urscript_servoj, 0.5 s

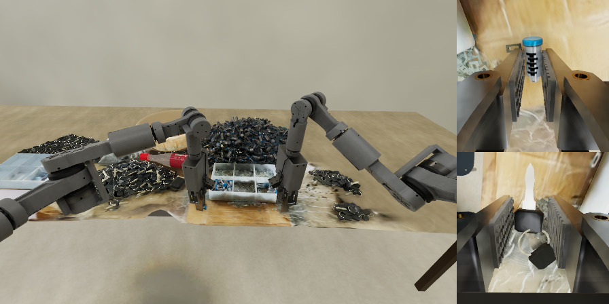R joints -32 81 71 -78 45 118 -57, 543 -172 50, 1 -1 -100, 98 21 1, 25. L joints 5 93 -33 -52 -73 95 41, 568 95 19, 0 -1 -100, -96 27 0, 13. Torso joints 51. Base. Camera 55 -1 574, 83 0 -55, 1 -100 0
servoj([-0.5565, 1.4118, 1.2338, -1.3657, 0.7848, 2.0587, -0.9902]) # right
rq_move(175) # right
servoj([0.0830, 1.6191, -0.5752, -0.9115, -1.2811, 1.6571, 0.7215]) # left
rq_move(214) # left
set_torso([0.051])
set_base([0.000, 0.000, 0.0000])

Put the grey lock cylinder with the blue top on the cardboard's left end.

rq_move(255) # right
servoj([0.0808, 1.6236, -0.5705, -0.9055, -1.2807, 1.6584, 0.7221]) # left
rq_move(166) # left
set_base([0.000, 0.000, 0.0003])
